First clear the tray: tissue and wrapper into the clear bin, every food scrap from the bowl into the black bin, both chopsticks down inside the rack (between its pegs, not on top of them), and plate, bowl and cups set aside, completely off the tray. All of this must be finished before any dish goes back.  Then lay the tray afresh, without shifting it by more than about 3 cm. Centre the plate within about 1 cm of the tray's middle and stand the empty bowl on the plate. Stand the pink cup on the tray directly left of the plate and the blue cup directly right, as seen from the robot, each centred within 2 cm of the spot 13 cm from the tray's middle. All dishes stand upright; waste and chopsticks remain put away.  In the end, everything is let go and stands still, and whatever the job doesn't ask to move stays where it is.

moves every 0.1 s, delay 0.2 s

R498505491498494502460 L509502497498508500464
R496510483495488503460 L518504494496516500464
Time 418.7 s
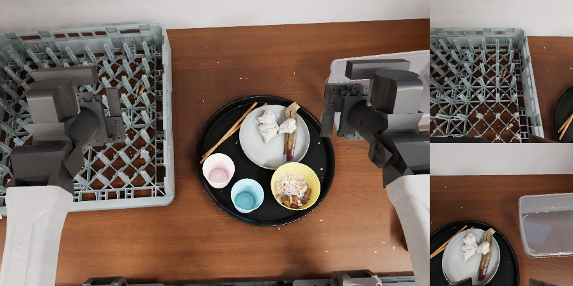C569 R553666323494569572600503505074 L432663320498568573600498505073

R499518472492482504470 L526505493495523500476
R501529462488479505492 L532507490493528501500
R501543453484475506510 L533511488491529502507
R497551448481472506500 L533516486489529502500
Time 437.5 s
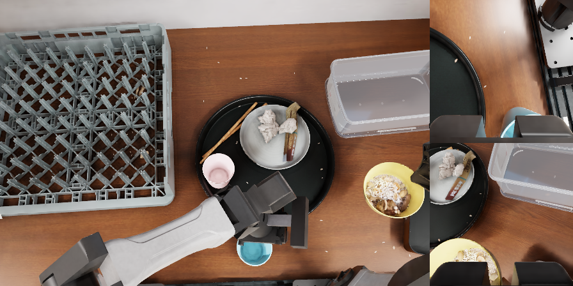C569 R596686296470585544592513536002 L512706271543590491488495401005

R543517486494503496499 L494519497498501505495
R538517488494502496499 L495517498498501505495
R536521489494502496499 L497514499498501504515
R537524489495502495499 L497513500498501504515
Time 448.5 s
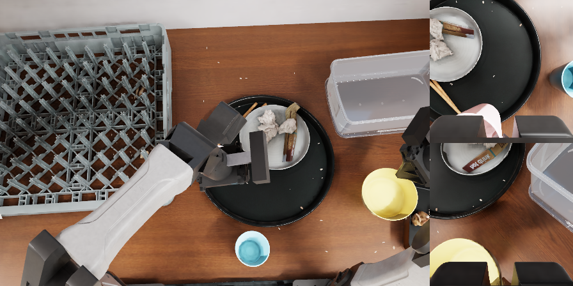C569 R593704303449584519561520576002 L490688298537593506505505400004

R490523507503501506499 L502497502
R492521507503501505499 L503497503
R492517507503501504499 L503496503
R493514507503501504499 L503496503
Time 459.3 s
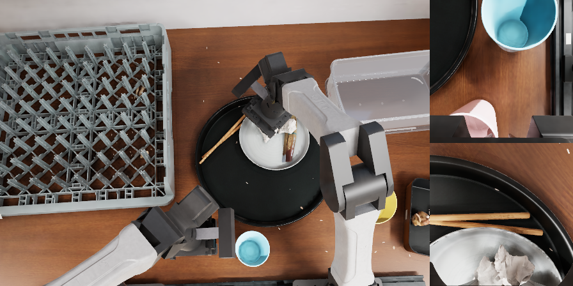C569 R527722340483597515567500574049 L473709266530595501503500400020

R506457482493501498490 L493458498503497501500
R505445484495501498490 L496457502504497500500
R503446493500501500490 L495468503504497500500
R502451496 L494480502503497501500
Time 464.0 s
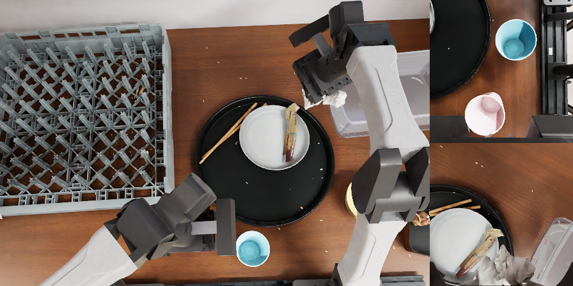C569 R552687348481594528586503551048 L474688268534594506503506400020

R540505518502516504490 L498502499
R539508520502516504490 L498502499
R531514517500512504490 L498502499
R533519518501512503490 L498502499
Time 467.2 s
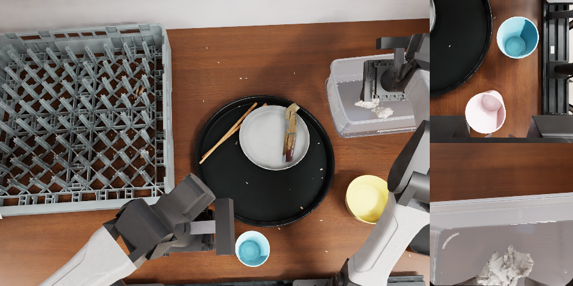C569 R594715361496586550600502505062 L473688268532594507504505400020

R508529495496504500500
R509529495496504499500
R505506485493504501500
R502481477490505502500
R497461478490506501500
R494443484493507499500
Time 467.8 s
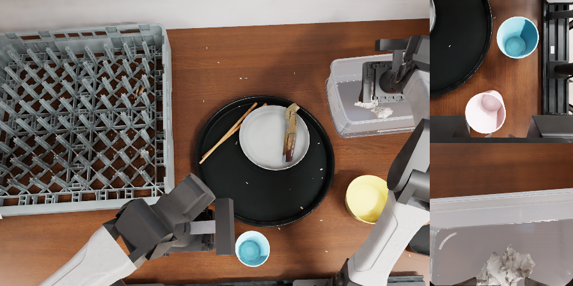C569 R594717360495587548600503504062 L473688268532594507504505400020

R484434484496508497488
R474431477496509497488
R460435471495509497495
R453440470495509498507
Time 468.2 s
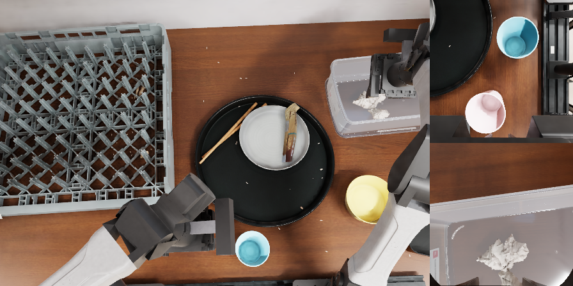C569 R593705357498590543600504498050 L473688268532594507504505400020

R454457470494510498500
R459472469494511498500
R466483471494511498500
R467493470494510499500
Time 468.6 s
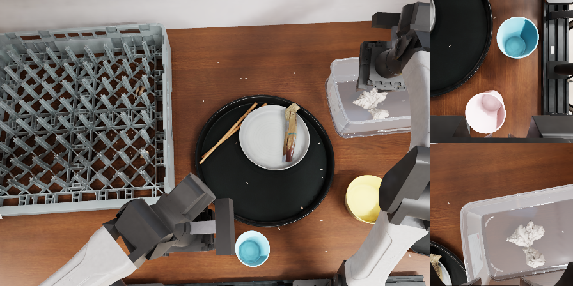C569 R578688352501591542600502493050 L473688268532594507504505400020

R465501469493510499500
R463504470494509499500
R461507475496508499500
R461509479499508500500
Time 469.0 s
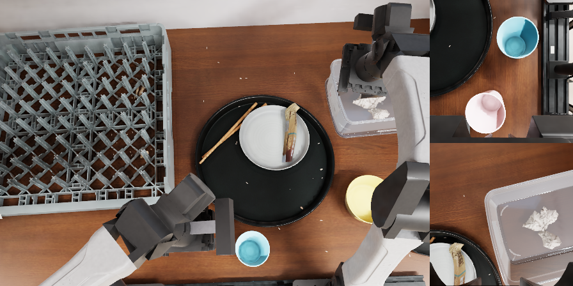C569 R564685345504593537599501486050 L473688268532594507504505400020

R465509484501508500500
R468512486502507500500
R470512489502506499500
R472512489502505499500
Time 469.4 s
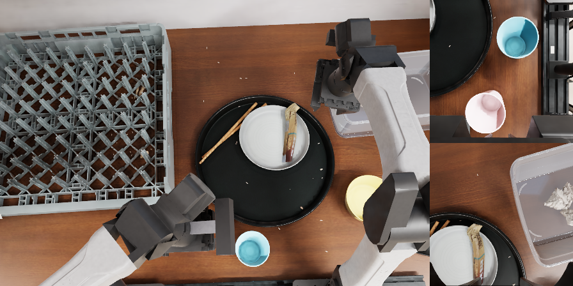C569 R552689338504595532599501483050 L473688268532594507504505400020

R479508493503504499500
R484506494503503499500
R488504495503503499500
R489503495502502499500
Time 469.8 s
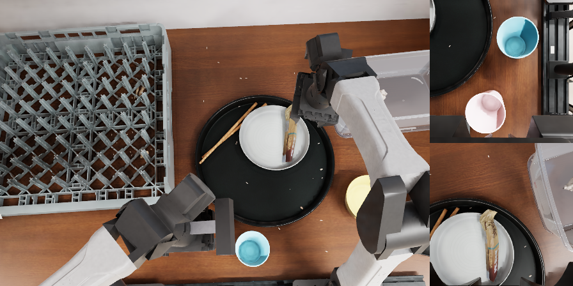C569 R543694332505596528598501481050 L473688268532594507504505400020

R490503495
R491503496
R495502497503501499500
R496500498502501499500
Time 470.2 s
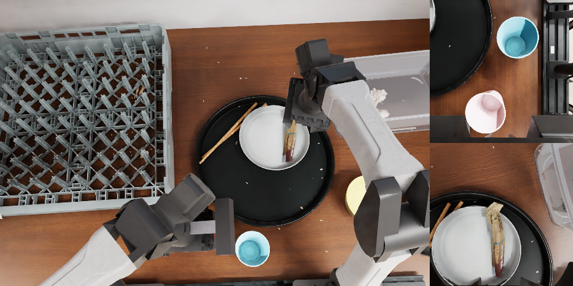C569 R539696330505596527598500481050 L473688268532594507504505400020

R496498498
R495498497502500499500
R494499495501499499500
R495499495
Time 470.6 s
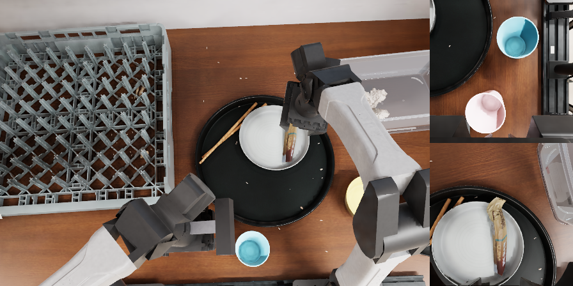C569 R537698329505597526598500481050 L473688268532594507504505400020

R497499495
R499499496
R500499496
R501499496
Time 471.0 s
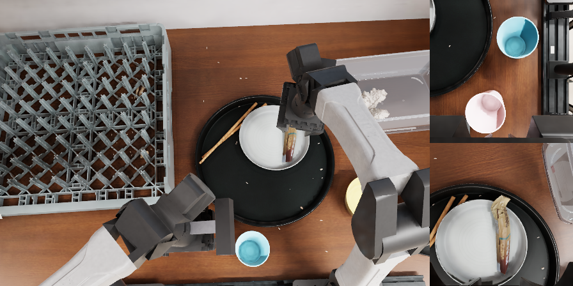C569 R536698328504597526598500482050 L473688268532594507504505400020

R501499496
R501499496
R500498497
R500498497
R500498497
R500498497
R500498497
R501498497
R501498499
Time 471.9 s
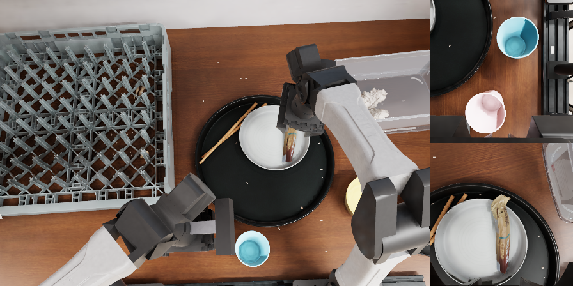C569 R536698328504597525598500482050 L473688268532594507504505400020

R501498501
hold
hold
hold
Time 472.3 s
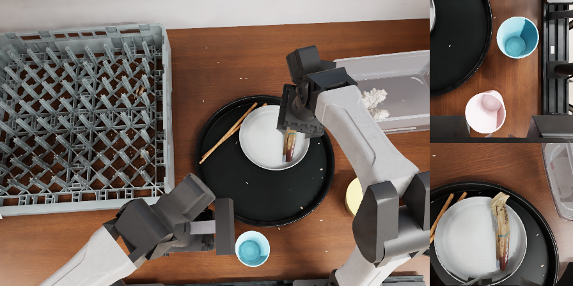C569 R536698327505597525598500482050 L473688268532594507504505400020

R502511511502499499500
R504522521503497499500
R505528525503496499500
R506540525500496500500
R507552522496496501500
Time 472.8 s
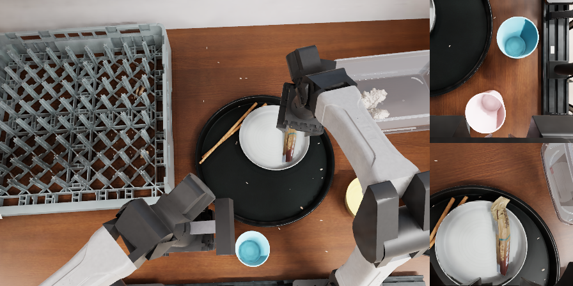C569 R536698329505596529598501482050 L473688268532594507504505400020

R508553517494497501500
R507548513495498501500
R504539510497498502500
R502534508498497502500
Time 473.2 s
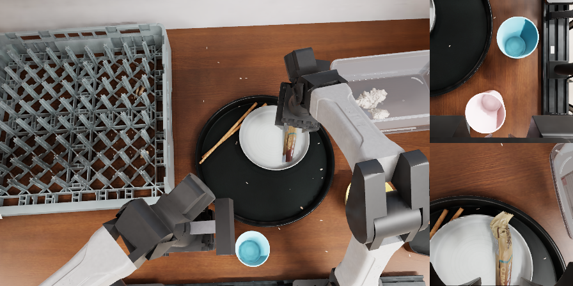C569 R537710335506596528599499484050 L473688268532594507504505400020

R502533506498498502500
R502535504497498502500
R503536501496498502500
R503537499495498502500
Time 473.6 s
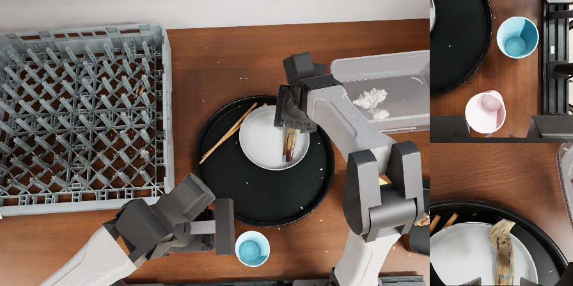C569 R537715337505595530599499484050 L473688268532594507504505400020

R504536496494498502500
R504535494494498502500
R504529494494498502460
R503523496495498502460
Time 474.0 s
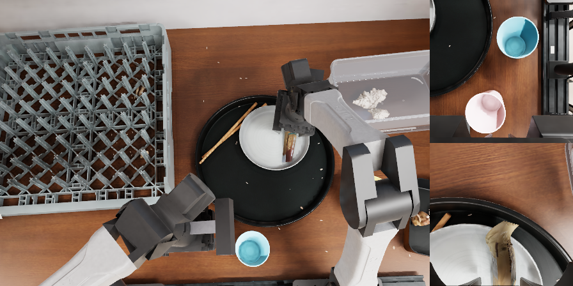C569 R537720336506596528599499484050 L473688268532594507504505400020

R502519499496498502464
R503518498495498502476
R503518497495498501476
R504518497495499501476
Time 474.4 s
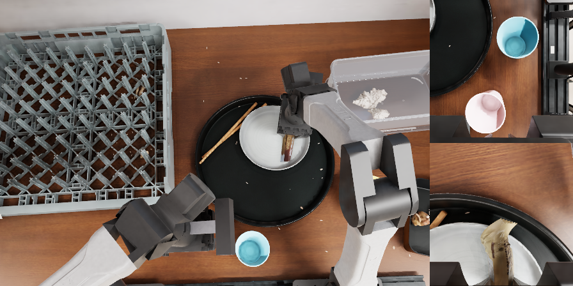C569 R537722336505596528599499485026 L473688268532594507504505400020

R504518497495499501490
R504518497495499501490
R504518497495499501490
R503518497495499501490
R503518497495499501490
R503517497495499501490
R504497490493499500490
R505477484491499499490
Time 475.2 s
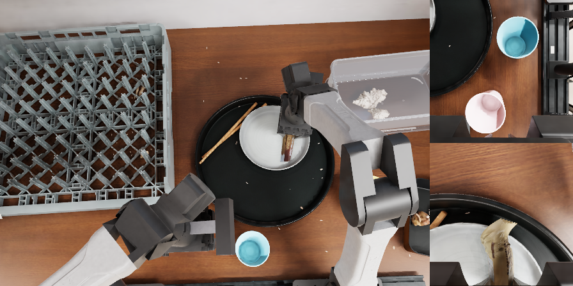C569 R537722336504596528599500485026 L473688268532594507504505400020

R505463484491499499490
R504451487493499499490
R501445496499500500490
R500442500503500501490
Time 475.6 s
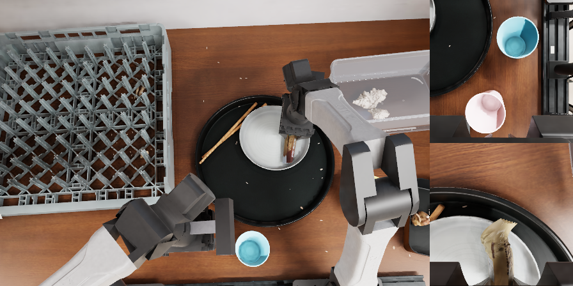C569 R538719334505597522599498485026 L473688268532594507504505400020

R499449503505500501490
R497458505506501501490
R498470502504501500490
R499478498
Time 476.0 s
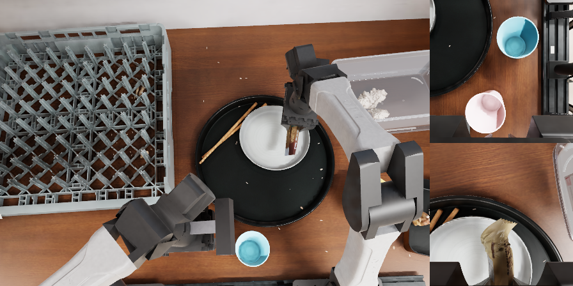C569 R538708336505597524599499485026 L473688268532594507504505400020

R499480497
R499480498
R499480499
R500480499
